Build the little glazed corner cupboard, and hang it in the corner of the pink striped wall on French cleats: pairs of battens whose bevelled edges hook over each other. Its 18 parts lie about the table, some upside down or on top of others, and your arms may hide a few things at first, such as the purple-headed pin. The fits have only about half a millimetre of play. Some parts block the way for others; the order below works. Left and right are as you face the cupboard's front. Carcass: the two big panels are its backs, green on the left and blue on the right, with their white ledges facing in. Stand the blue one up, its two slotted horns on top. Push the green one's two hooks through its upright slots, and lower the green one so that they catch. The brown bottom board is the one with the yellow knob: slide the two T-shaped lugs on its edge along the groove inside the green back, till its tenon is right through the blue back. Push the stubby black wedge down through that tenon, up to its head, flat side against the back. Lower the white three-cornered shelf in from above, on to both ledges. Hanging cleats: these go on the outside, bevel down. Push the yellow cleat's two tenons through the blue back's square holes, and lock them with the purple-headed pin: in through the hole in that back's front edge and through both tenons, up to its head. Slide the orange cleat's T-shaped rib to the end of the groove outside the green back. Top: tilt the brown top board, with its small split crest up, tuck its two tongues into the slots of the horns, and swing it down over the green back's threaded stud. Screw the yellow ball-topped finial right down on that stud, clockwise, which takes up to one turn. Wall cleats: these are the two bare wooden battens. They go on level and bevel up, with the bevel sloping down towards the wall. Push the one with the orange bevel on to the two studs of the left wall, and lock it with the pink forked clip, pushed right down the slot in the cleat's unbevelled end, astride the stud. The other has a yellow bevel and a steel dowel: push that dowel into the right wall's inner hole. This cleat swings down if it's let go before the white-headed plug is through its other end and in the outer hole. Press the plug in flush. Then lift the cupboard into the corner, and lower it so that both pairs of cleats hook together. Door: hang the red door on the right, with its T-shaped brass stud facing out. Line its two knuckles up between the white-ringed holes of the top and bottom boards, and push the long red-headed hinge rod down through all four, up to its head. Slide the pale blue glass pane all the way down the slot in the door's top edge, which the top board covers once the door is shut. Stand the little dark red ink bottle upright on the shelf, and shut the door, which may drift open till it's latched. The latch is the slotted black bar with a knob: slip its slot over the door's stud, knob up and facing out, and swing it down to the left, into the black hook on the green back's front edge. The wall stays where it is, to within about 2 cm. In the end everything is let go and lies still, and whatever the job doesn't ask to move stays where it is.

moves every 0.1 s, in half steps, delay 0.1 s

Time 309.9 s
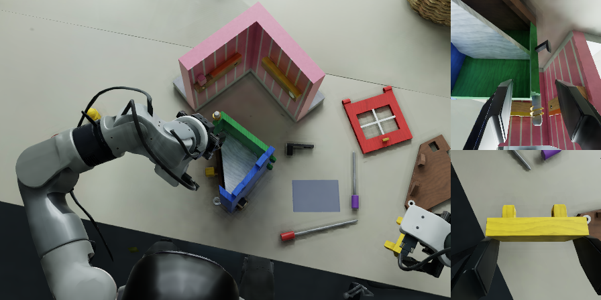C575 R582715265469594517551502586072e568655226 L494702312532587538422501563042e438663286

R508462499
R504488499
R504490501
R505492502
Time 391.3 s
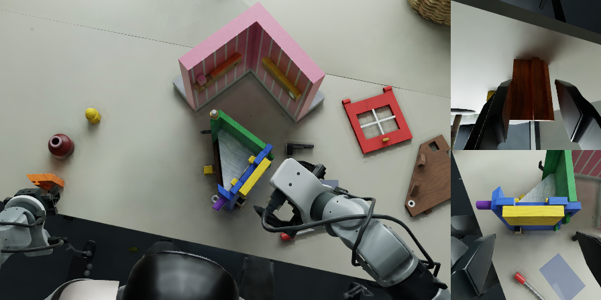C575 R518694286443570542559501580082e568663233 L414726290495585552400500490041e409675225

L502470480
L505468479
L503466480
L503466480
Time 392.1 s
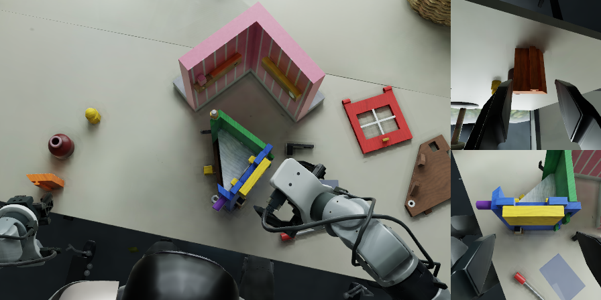C575 R518694286443570542559501580082e568663233 L414717285494585553400499491041e410671220

hold
hold
hold
hold
R500486506508490504500 L499498503505490490505
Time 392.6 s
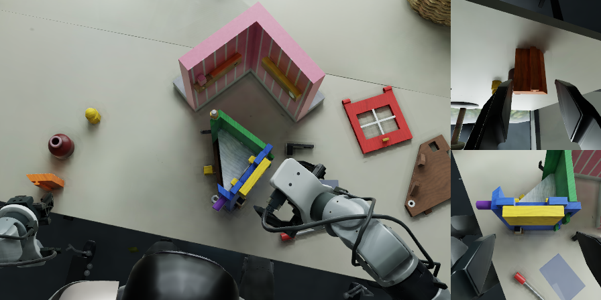C575 R518694286443570542559501580082e569663232 L414718285495585553400500491041e411672219

R503472514518480509500 L498496507512480481505
R508458523527474510500 L498494511516472473500
R507452525533472510500 L498492513513470470500
R505450526533472510500 L498492511506468470500
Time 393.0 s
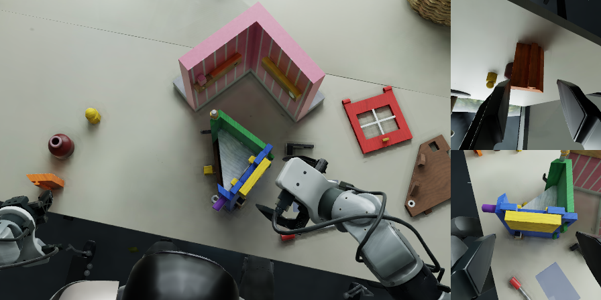C575 R518690288432562540548496587082e569664231 L413717286498582558404513477045e412674218

R504452524531472510500 L500492511504466469500
R506452523531472510500 L501492510502466470500
R507454521529472511500 L501492508500464470500
R505454521529472511500 L499492509496464472500
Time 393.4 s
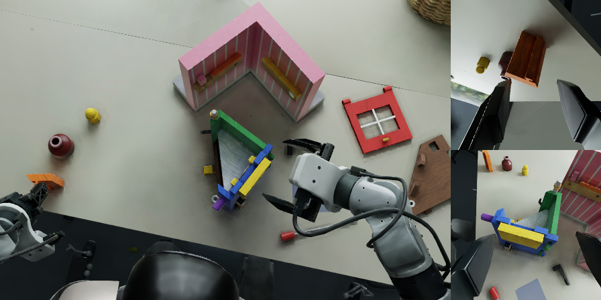C575 R518683291423551538536486592082e568667231 L413715287499581559412527461045e412674218

R505454520529472511500 L501492508494464472500
R505458520529472509500 L501492508493462473500
R506458517529472509500 L500492506491462474500
R506458517527472510500 L501492508489462474500
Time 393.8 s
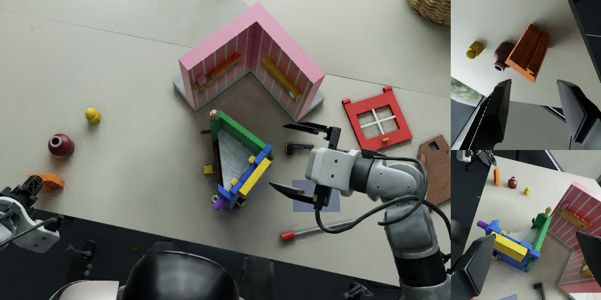C575 R519675295413539531521472594082e567671236 L412714289499583556428538442045e411673219

R506460517527472510500 L499494509489462474500
R504474511517482507500 L499494509487462475500
R502490506509492501500 L498494507485462476500
L500496506483462476500
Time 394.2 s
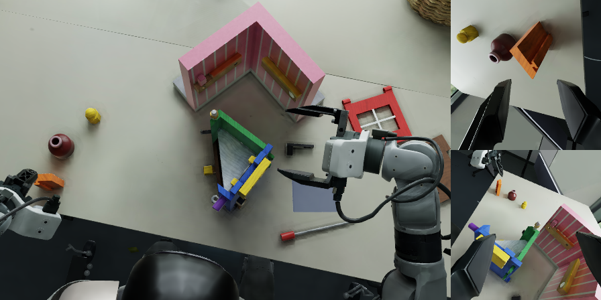C575 R520669298408530525512461591082e565673243 L412712290499587549448541425045e409672222

R495498498 L500498506483462476500
R495496498e505484496 L498500507481464477500
R495496498e505484496 L498500505481464477500
R495494498 L498502505479464478500
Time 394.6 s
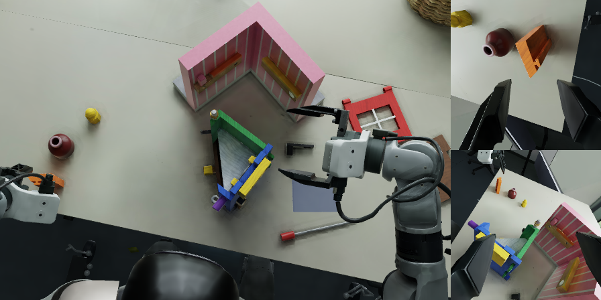C575 R521670298408531525511460591082e565672243 L411712291500592539470537412045e408670227

R497498499 L498502505479464478500
L498504505479466478500
L498504505479466478500
L498506505477466476500e496470536
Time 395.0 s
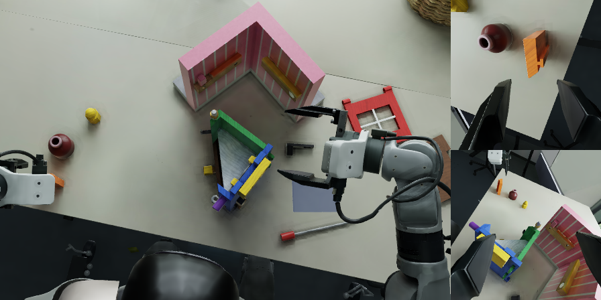C575 R520669298408530524510460591082e566671242 L411712292506596527496527404045e407667234

L498508505477466476500e499466539
L498510507477466476500
Re503486497 L497510510481464475500
Re503486497 L496512508479466476500
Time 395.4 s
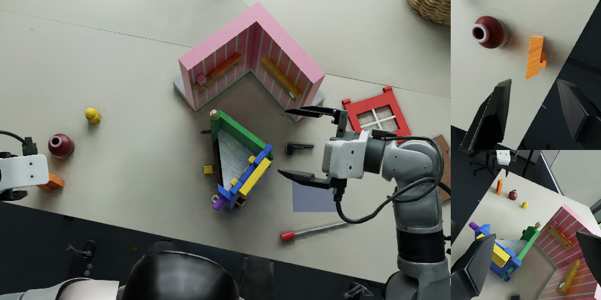C575 R520669298408531524511460591082e566671242 L411714293515598515518512402045e407663240

L495516504477466476500
L494512502483476483500
L496508499490486491500
L497504499
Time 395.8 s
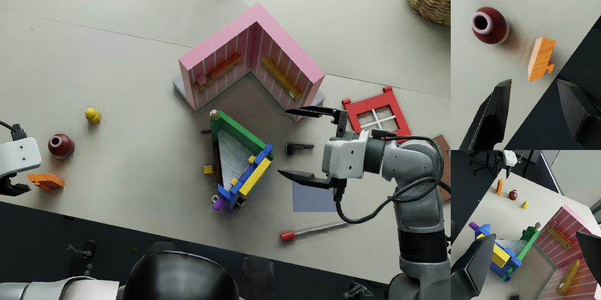C575 R520669298408531524510460591082e566670242 L410716294523597508532500405045e407661245

hold
L499496504
L499496504
L499496504
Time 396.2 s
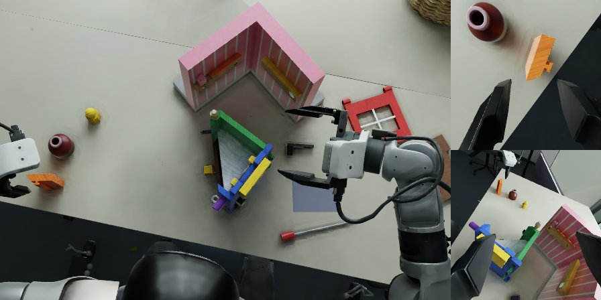C575 R520669298408530524511460591082e566670242 L410716293524597507533499406045e408661246

L499498504
L499498503
hold
hold
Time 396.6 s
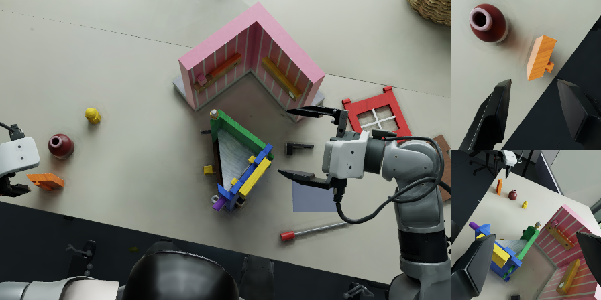C575 R520669298408531524511460591082e566669242 L410716294524597508533499406045e408660247

hold
L498482513500504500500
L498464524500508500500
L514462510499518498500
L531472485497524497500
L539492471499524498500
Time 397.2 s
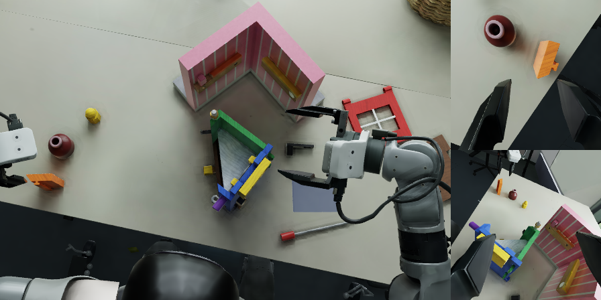C575 R520669298408531524511460591082e566669242 L412710295526596505525498403046e408659248

L536502475501520502500
L530512477501516502500e496500478
L523512481501514504500e498494484
L519508489504510501500
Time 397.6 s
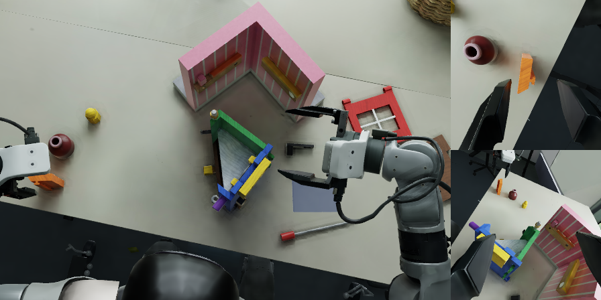C575 R520669298408531524511460591082e566669242 L416712290524597501515497401046e407660245

L515502507506510498500
L507504513502508499500
L502508512500508500500
L503512509499506498500
